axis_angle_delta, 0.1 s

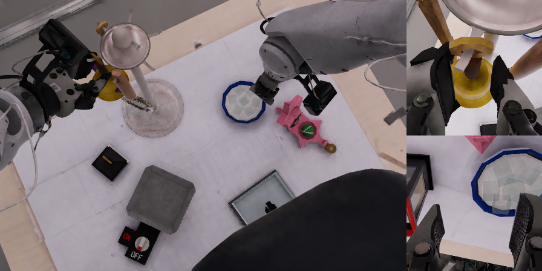R 429 -250 97, 0 0 -100, -40 92 0, 58. L 532 66 341, 29 -77 -56, -93 -36 0, 25. Camera 195 35 1134, 19 -10 -98, -45 -89 0

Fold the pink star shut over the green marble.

right position: -0.4 -0.2 -2.2; rotation: -0.06 0.98 0.21 0.5; gripper: 1.5
left position: -0.8 2.4 0.0; rotation: 0.40 -0.08 0.91 0.3; gripper: 2.6
